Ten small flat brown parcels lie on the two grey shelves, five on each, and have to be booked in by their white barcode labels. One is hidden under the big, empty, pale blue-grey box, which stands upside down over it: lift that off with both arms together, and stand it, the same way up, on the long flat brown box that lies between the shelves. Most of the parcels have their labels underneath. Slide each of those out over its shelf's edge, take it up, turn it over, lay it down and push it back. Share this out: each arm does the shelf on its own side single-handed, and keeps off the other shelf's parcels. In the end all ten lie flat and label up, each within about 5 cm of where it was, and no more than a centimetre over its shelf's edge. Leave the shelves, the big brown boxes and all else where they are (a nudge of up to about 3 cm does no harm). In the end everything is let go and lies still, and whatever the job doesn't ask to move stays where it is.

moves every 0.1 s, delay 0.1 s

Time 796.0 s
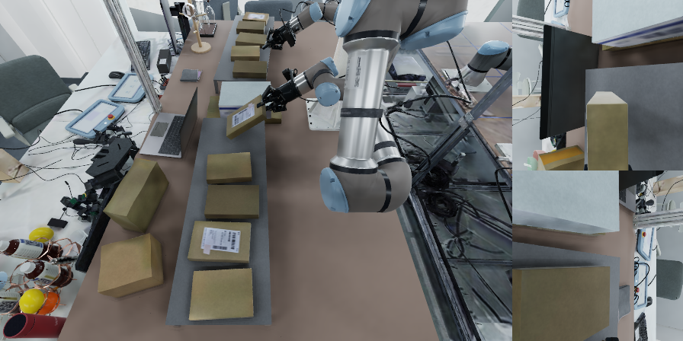C555 R510667577418557501443418501000 L505667449418557497557582502030

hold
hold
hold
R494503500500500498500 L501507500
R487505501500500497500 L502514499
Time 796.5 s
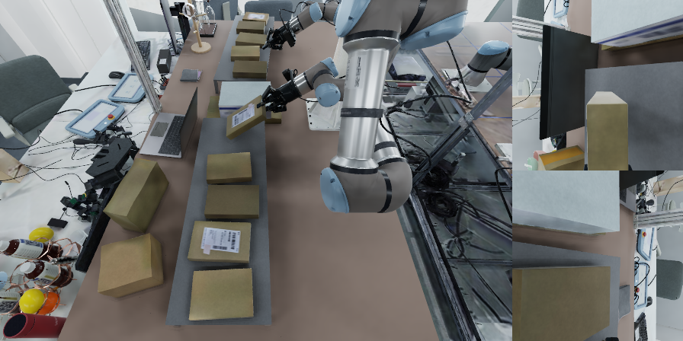C555 R510668577418557501443418501000 L505668449418557497557582501030

R468513502500501492500 L504524499500500500514
R450519503500501488500 L506531499500500500507
R432526503499501483500 L512541499500500500511
R419531503499501480500 L517548500500500500511
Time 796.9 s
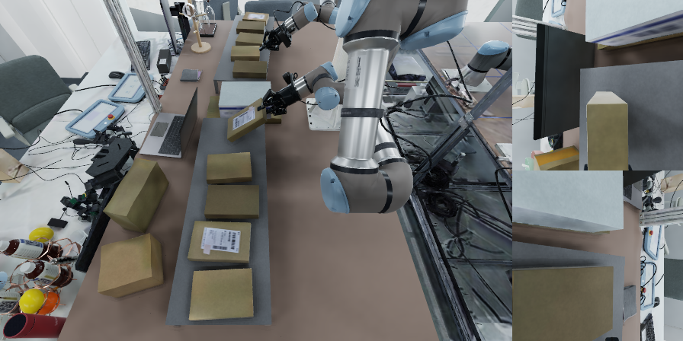C555 R504671577422562502438422502000 L506673448418557497557582502030

R411533503499501478500 L520554500500500500517
R406534504499502476500 L520559500500500500507
R407533504499502477500 L517561500500500500516
R410531504499502478500 L513562500500500500515
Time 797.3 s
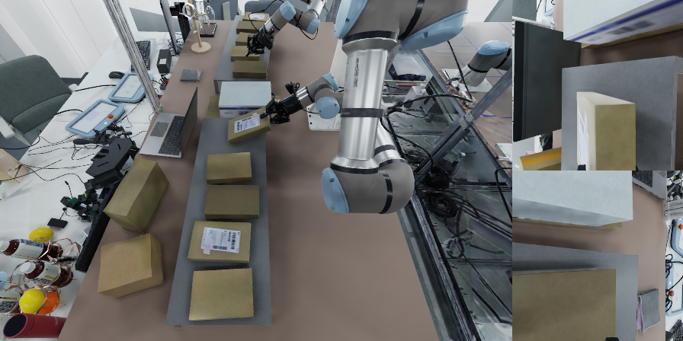C555 R484679578434575503425434503000 L510685448418557497557582502043

R426525504499501482500 L506556500500500500540
R441519503499501486500 L500549501500500500540
R461511503499501490500 L501534501500500497537
R476506502499500494500 L504521501500500494533
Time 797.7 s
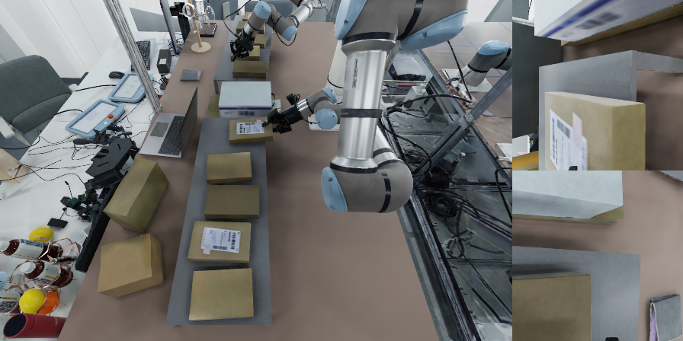C555 R466686578447585503415447504000 L512699448418557497557582502060

R487503501500500497500 L511501502500500488523
R493501501 L517485502501500483508
R497500501 L511475502501500482500
R498499501 L504470500501500483500
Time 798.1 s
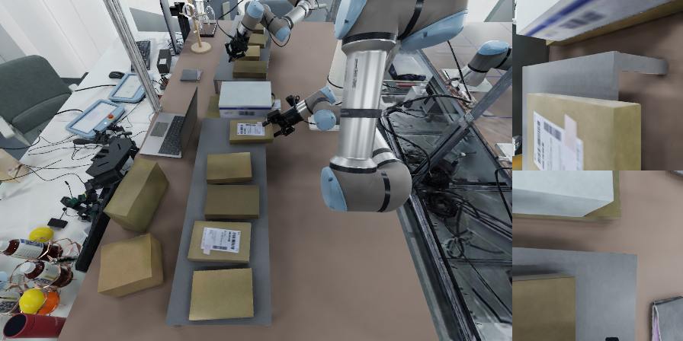C555 R461687579450587503414450505000 L514701449423564497564577502088

L491476500500500488500
L480483499500500492500
L464489499500500496500
L451494499
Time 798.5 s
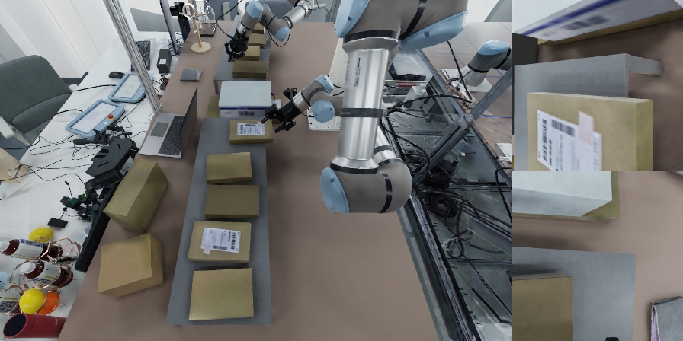C555 R461687579450587503413450505000 L513695448431572497572569502088

L439496499
L432498498
L437498498
L443499499
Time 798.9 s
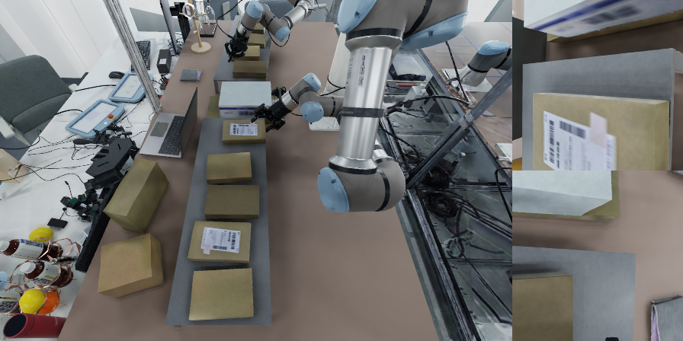C555 R461687579450587503413450505000 L500694448432573497573568503088

L460499499
L474499500
L485499500
L492499501
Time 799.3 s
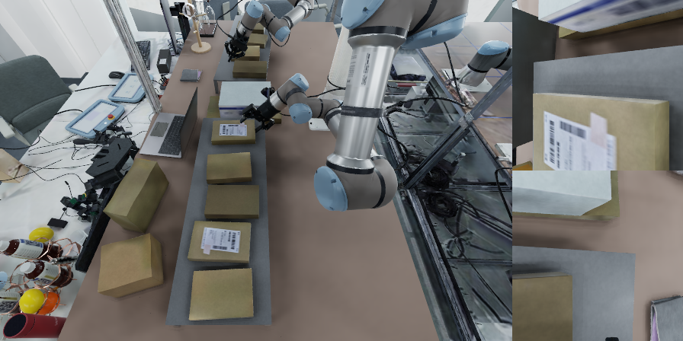C555 R461687579450587503414450505000 L489694448432573497573568503088

L496499501
L498499501
hold
hold
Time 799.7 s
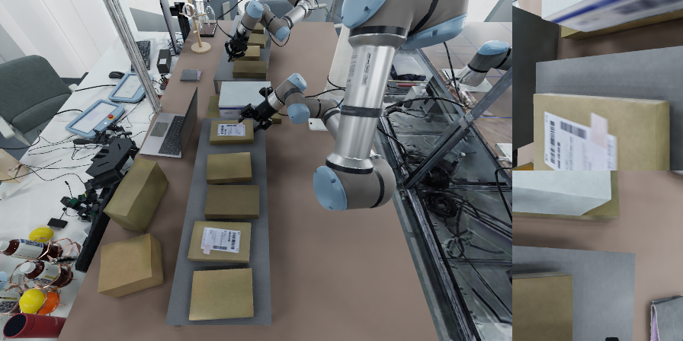C555 R461687579450587503414450505000 L488694448432573497573568503088

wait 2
R497508499 L503492500
R493516499 L505485500
R492526499 L508469499
R492534499 L510456497
R501530499 L502459488500500498460
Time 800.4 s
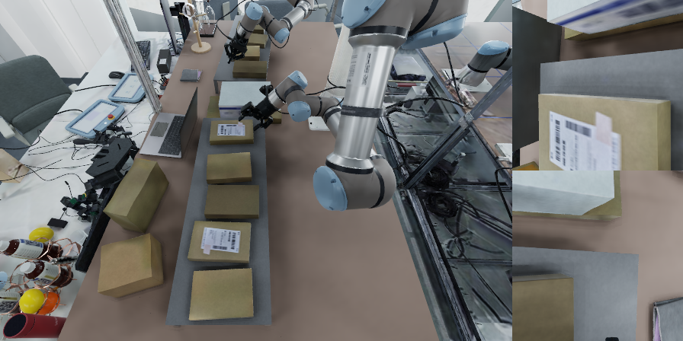C555 R460690579450587503413450505000 L488691448432573498573568503088

R511523499 L493465480500500497460
R528514498 L475480462500499495460
R543508499 L460492447500499494490
R546503498 L448502435501498492460
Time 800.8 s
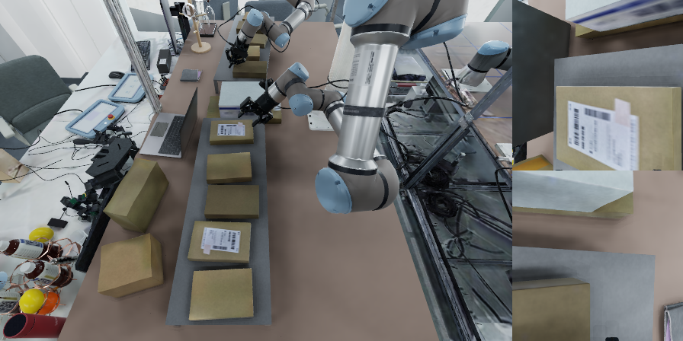C555 R462696578450587503414450505000 L487682444433574497574567503071

R546502498 L439508426501498492460
R532493499 L434511420501498491460
R518485500 L432513418501498491460
R507469501 L431513416500498490460
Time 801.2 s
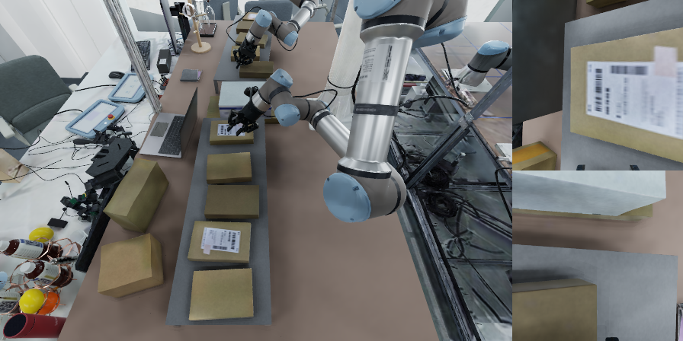C555 R473697578450587503414450505000 L473684427438579497579562504036

R500456501 L431514415500498490471
R509456501500500502540 L433513418500498491486
R519460500500500503540 L435512421501498491493
R544471499500500506540 L446509435501499493500
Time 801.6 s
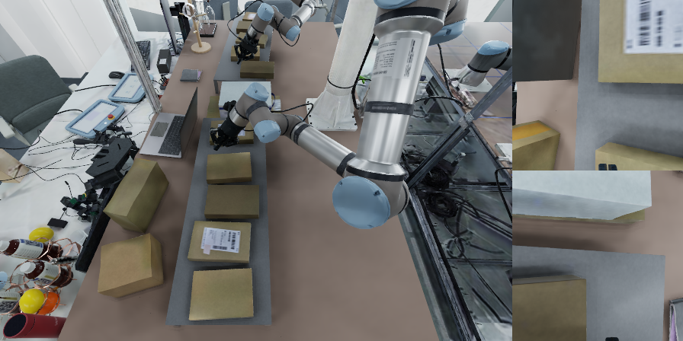C555 R474688578450586503414450505000 L457687408445583496583555506003

R566482498500500508540 L457507448501499494500
R585489497501500509540 L472504466501499496500
R596492496501500510540 L483503479
R600493496501500511540 L491501489
